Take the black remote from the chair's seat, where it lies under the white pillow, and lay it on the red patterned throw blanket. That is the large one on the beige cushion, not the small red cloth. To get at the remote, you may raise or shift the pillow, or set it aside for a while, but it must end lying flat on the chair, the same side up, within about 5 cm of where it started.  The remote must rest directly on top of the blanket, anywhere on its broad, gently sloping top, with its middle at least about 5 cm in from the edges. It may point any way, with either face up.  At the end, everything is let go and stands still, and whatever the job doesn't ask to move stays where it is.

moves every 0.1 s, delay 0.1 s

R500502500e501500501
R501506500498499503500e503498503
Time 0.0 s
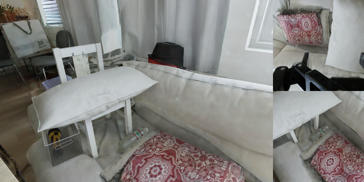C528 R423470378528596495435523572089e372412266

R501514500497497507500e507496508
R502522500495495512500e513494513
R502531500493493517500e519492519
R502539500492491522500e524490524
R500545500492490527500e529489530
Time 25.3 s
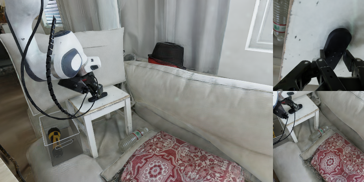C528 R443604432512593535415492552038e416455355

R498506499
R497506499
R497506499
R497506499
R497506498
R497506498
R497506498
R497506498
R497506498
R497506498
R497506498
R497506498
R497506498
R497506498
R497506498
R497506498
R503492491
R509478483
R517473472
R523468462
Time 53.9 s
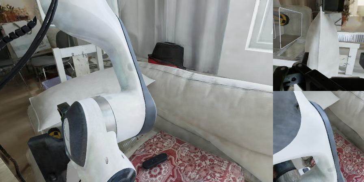C528 R433585359438516577490401512089e448464341

hold
hold
hold
hold
hold
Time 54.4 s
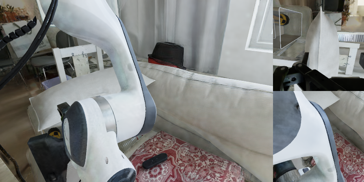C528 R433585359439516577490401512089e448464341

done
